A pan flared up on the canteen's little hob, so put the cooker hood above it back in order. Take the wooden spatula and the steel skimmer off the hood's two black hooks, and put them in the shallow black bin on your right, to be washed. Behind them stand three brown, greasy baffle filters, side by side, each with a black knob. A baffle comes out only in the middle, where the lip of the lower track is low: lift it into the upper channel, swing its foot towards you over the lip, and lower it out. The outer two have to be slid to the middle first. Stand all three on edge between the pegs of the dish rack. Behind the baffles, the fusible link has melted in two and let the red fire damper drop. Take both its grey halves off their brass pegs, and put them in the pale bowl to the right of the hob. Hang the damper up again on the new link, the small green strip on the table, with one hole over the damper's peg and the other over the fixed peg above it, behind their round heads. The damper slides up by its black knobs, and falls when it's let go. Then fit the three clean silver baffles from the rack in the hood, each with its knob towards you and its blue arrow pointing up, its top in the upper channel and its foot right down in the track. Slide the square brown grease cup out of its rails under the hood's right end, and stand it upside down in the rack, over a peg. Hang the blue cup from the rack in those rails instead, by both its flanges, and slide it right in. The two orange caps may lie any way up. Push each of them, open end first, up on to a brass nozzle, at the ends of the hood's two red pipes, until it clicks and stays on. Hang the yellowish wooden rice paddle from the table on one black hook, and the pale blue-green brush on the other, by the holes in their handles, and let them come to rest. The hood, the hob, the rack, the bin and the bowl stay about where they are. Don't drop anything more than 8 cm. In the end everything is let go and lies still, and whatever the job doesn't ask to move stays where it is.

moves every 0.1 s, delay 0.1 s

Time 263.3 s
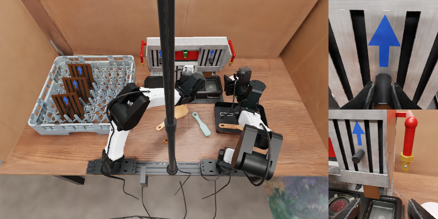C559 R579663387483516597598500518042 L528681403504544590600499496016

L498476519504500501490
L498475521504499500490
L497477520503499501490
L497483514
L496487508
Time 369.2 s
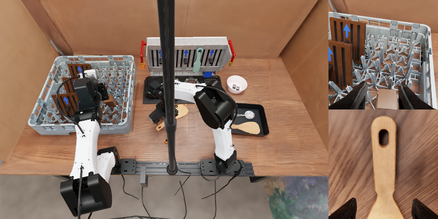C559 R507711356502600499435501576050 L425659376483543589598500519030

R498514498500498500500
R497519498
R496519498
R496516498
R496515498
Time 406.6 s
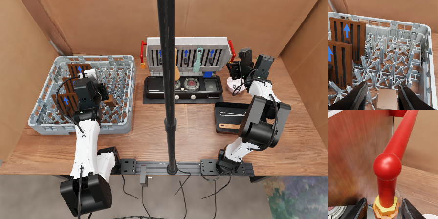C559 R583662405468537587594500534030 L425659376483543589598500519030

R500506502
R500507502
R501507502
R501506502
R506510492497501502500
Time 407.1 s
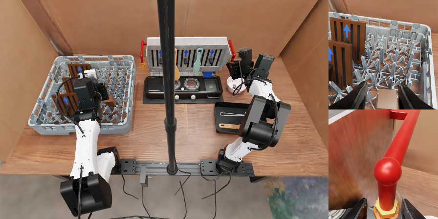C559 R583661405468537587594501534030 L425659376483543589598500519030

R512512482495502503500
R515503475499502502500
R513492471505501500500
R512494464509502500500
R511503460510502502500
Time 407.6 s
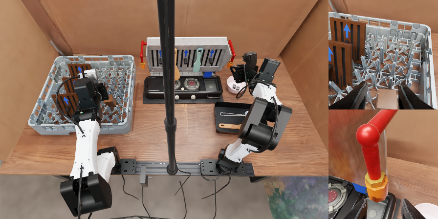C559 R588662400469536588595503532030 L425659376483543589598500519030

R506511467505502504500
R505516469503501505500
R504513470504502505500
R505513469504502505500
R502510476502501505500
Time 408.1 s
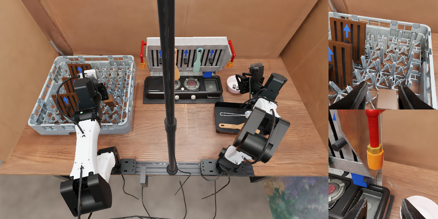C559 R592665388472526592596500529030 L425659376483543589598500519030

R501509479502501504500
R500508481502501503500
R500509481502501503500
R500509484501501503500
R499509485501502503500
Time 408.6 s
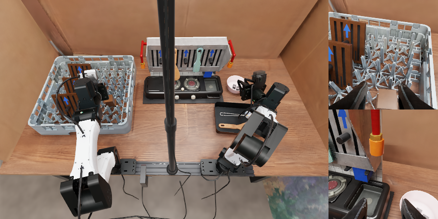C559 R593667382472521594596500528030 L425659376483543589598500519030

R499507485
R500507485501502502500
R500507486
R499507489
R498506491
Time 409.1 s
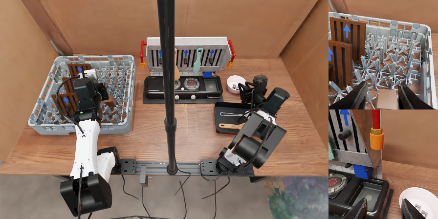C559 R594669379473519594596500527030 L425659376483543589598500519030

R498504493
R498504493
R499504493
R499504493
R499503495
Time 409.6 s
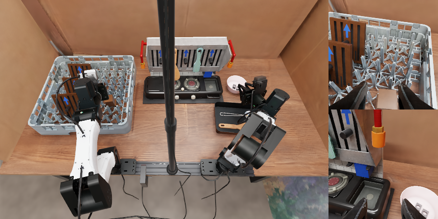C559 R594669378473519594596500527030 L425659376483543589598500519030

R499502497
hold
hold
hold
hold
